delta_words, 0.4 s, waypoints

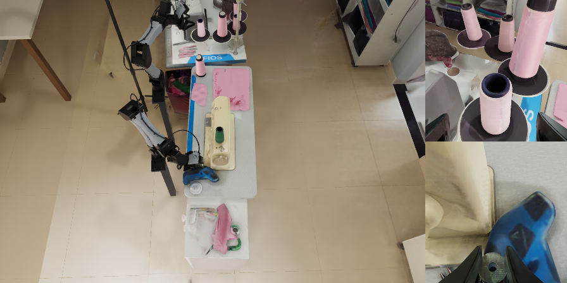R -71 1564 656, 81 59 1, -5 8 -100, 19. L -140 1344 1499, 83 39 40, 45 -2 -89, 68. Camera 1647, -1 89 45, 100 1 0

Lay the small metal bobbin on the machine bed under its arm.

R left 13 up 27 away 55 tipnear 5 cw 8 tipright 4 close 6 L right 0 tipaway 0 open 1
